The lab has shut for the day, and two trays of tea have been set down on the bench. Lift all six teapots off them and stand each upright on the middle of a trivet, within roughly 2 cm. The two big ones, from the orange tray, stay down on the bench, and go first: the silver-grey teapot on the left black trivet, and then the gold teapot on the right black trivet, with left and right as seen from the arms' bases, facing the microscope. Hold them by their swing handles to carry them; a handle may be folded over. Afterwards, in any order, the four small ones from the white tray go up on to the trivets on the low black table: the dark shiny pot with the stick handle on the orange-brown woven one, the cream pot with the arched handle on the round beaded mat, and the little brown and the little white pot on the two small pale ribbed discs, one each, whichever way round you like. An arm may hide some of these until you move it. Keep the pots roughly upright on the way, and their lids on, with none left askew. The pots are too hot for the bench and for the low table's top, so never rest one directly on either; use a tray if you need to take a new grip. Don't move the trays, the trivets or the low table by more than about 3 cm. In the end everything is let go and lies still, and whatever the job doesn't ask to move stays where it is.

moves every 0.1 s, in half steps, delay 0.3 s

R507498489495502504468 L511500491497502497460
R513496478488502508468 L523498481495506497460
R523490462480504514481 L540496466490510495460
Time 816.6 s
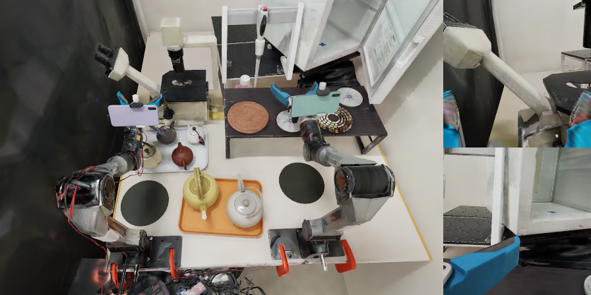C557 R568663428500497600600495500142 L423670425495502600599512505143

R531482450477508517500 L553490458489512493460
R534476445476508518500 L565490450488514495460
R533470443476510518500 L567494446486516493462
R538458442477512519500 L566498445485516494478
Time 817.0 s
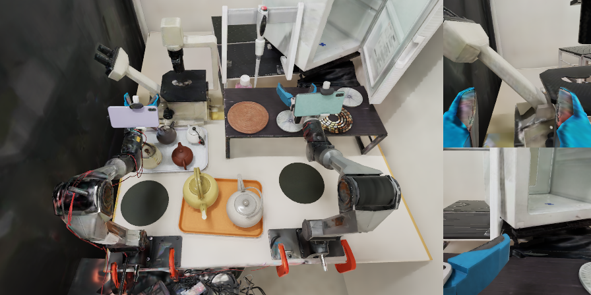C557 R570664424502505600600499498111 L425671422497506600599510503089

R533452440479512518500 L566502445482516494492
R536444441482514515500 L564504446482514497500
R538438439484514516500 L561506448482514497500
R528448453489512512500 L546500461487510498500
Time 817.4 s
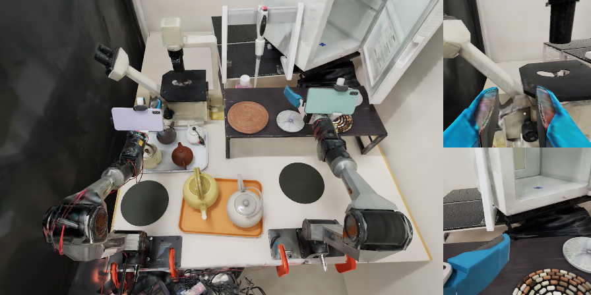C557 R575660415506519598599507493111 L435670414505514599600506494043

R528446453491512511500 L541496465489510496500
R531440450489514509500 L543490467489510496500
R534438450491516508500 L544486468492510496500
R536432446495516507500 L545482467492510496500
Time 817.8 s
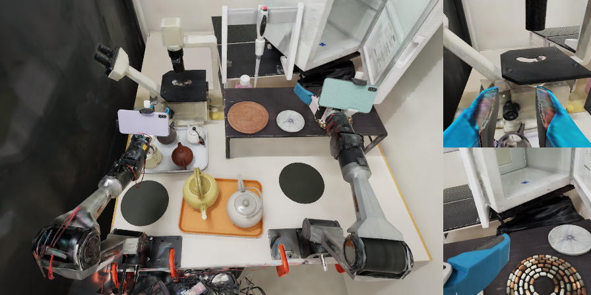C557 R580652406511529595598514485111 L444673406511525596599504487043

R539430444495518507500 L544482465490510498500
R539432444495518507500 L543482467489510496500
R539428444498518507500 L544484465490508495500
R539428441498520507500 L546484464489510493500
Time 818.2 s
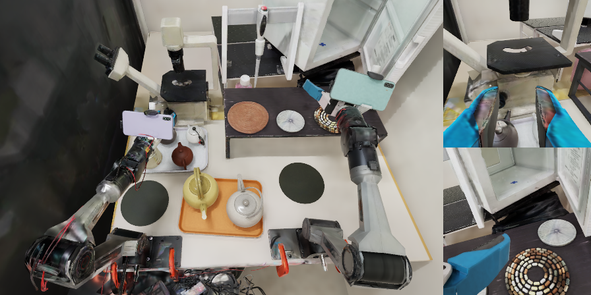C557 R584644399516535592596517477111 L450675400517532593598502482043

R538432442498520507500 L543484464490510495500
R538430439501520507500 L544482463486510493500
R538430439502522509500 L547482460486510493500
R533438446502518509500 L544484463486508493500
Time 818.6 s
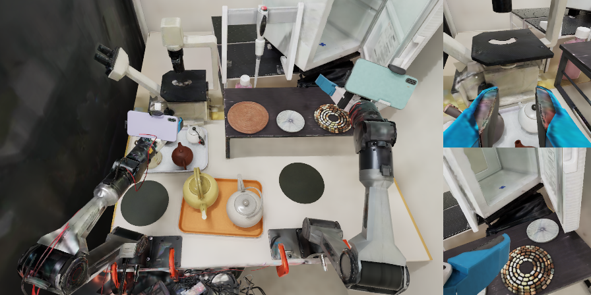C557 R591632390525539589592520466111 L457675394522540589597499476043

R531442447502518509500 L549484459486510493500
R528448450504518507500 L554486452482510491500
R517466465502512506500 L559484445482512491500
R514482480501508504500 L559484443481512493500
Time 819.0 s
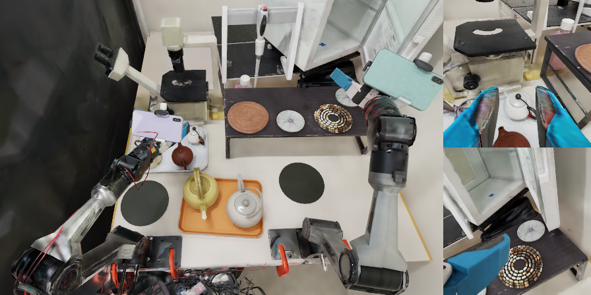C557 R596622382532539586587525457111 L464675388527547584596494472043

R508490491 L560486441479512491500
R503492495 L560488441478510490500
R500490497 L562490440477510488500
R500490497 L563492439474510488500
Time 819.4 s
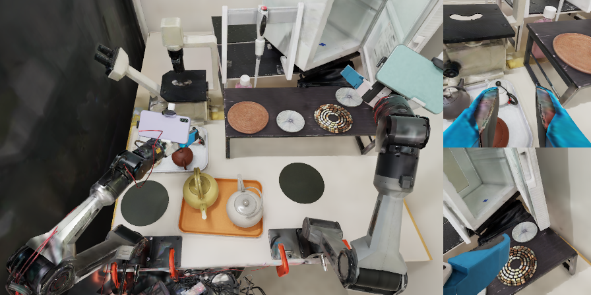C557 R598618378535540585584527453111 L472675380533555577594489468043

R500492497 L563498439473510489500
R502496499 L564502436471510490500
L564504436471508490500
L562504434470506489500
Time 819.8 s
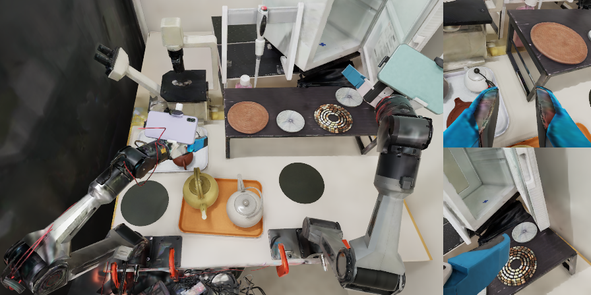C557 R598617377535539585584528453111 L481674372540561568591481464043

L562504434470506489500
L564504433468504490500
L564504433468504490500
L564506433467502489500
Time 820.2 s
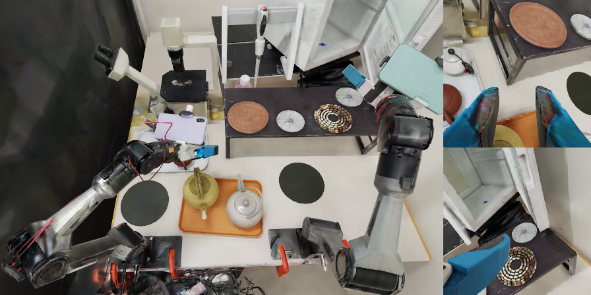C557 R598617377535539585584528453111 L490675362545569557589471464043

L561506433465502490500
L563508431465500490500
L563508431464498491500
L564508430464496491500
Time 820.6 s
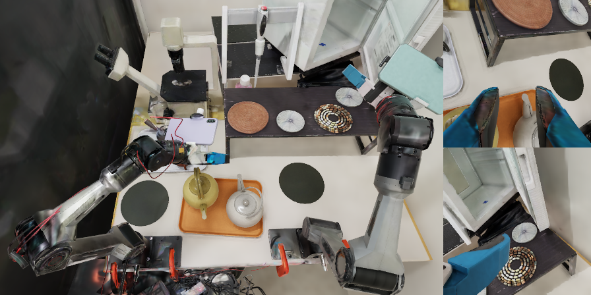C557 R598617377535539585584528453111 L499676353549575544587462468043

L561510430461494491500
L561512430461494491500
L563512431459490492500
L561512436462490493500
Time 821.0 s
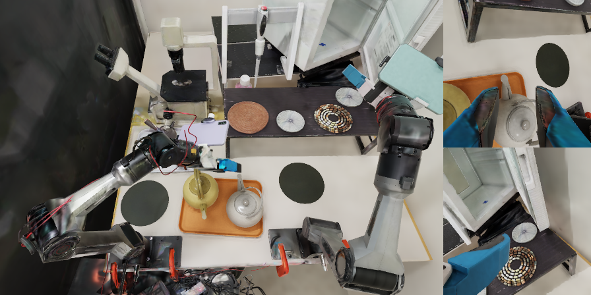C557 R598617377535539585584528453111 L510679343552580530586453479043

L544506450472492495500
L538506458475492495500
L533504462476492497500
L534502463476492497500
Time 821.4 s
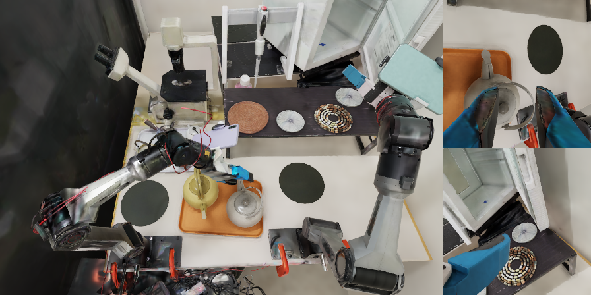C557 R598617377535539585584528453111 L517682335553583519585448491043

L530502464479494497500
L522500471485496497500
L519498473486496496500
L519496476487496498500
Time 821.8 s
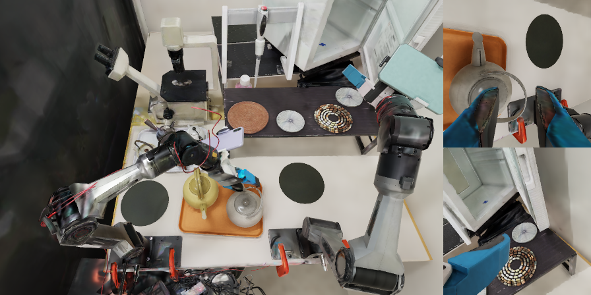C557 R598617377535539585584528453111 L522684331553584512584447502043

L522498476487496498500
L522498476485496497500
L521498475485496497500
L516494479489496496500
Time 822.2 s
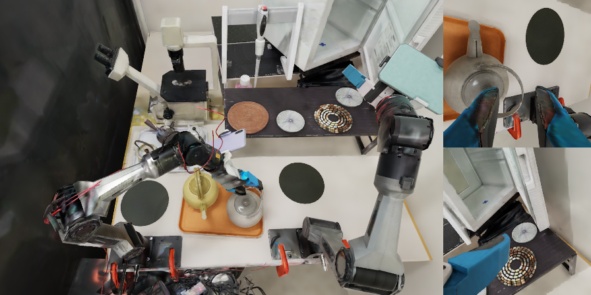C557 R598617377535539585584528453111 L524685329553584509584446507043

L511494483493498498500
L508492485
L508492488
L507494489
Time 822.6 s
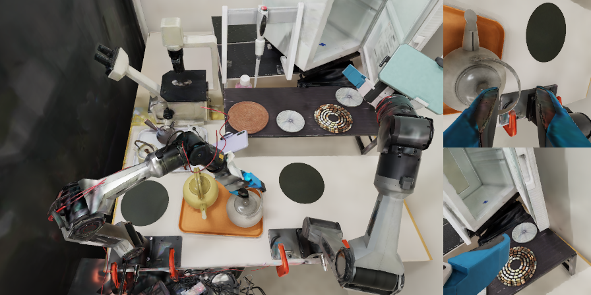C557 R598617377535539585584528453111 L526686328553584507584446511043

L507494489
L505494490
L504496492
L502498493
hold
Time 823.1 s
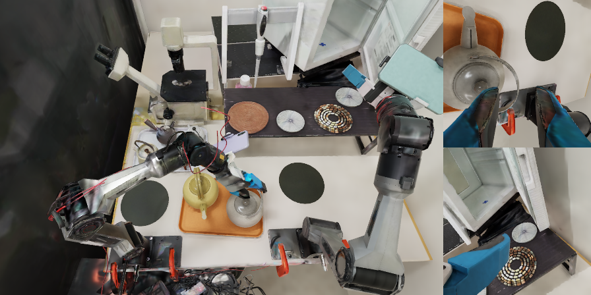C557 R598617377535539585584528453111 L526685327553584506584446511043

hold
hold
hold
L508512501
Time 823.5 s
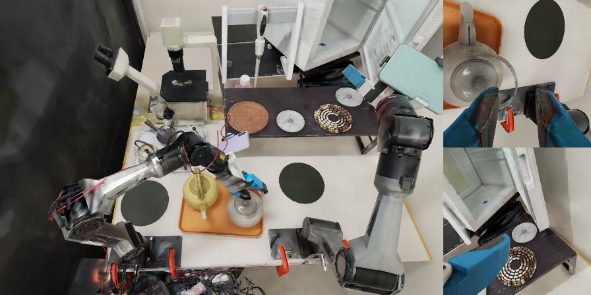C557 R598617377535539585584528453111 L527685326554584505583446512043

L516526500
L523538502
L527544504499498498500
L524542506
L521536506
L517528504
